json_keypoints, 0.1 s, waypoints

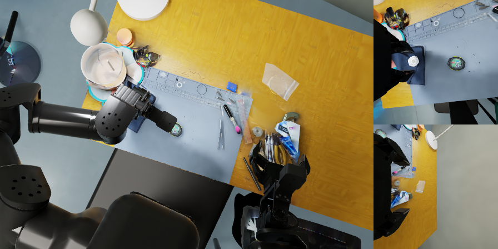R 364 -217 250, 82 14 -56, 15 -99 -3, 107. L 300 193 38, 0 5 -100, -100 9 0, 48. Camera 265 10 1281, 4 2 -100, 44 -90 0
{"right": {"points": [265.7, -234.2, 316.7, 354.1, -154.2, 251.6, 373.6, -280.0, 248.0]}, "left": {"points": [299.0, 187.0, 157.5, 265.8, 196.2, 37.7, 333.2, 190.3, 37.7]}}

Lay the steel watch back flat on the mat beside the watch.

{"left": {"points": [300.7, 182.7, 150.2, 267.4, 197.3, 30.9, 334.4, 187.9, 30.3]}}
